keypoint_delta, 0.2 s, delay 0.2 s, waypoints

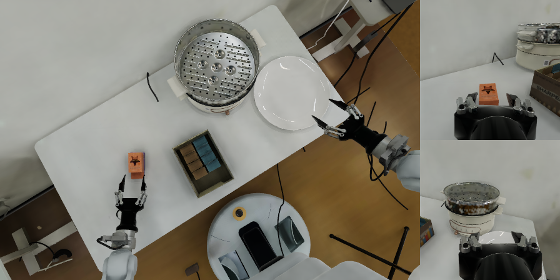R 347 791 202, -58 45 67, 71 -12 69, 71. L -286 964 -14, -1 37 93, 100 6 -1, 68. Camera 1059, -1 99 13, 100 1 0

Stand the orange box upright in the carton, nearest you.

R501501500496499496502498503 L499512505486494506495505496
